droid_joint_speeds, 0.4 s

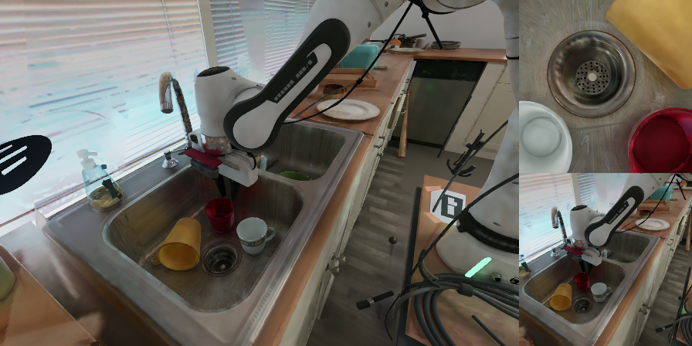R joints 2 28 17 -109 -14 139 -13, 605 199 -44, 3 1 -100, 100 -9 3, 34. Camera 252 562 381, 45 -68 -58, -85 -53 -4

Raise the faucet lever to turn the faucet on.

[-0.23, -0.45, 0.07, -0.21, 0.48, -0.08, 0.17, 0.95]
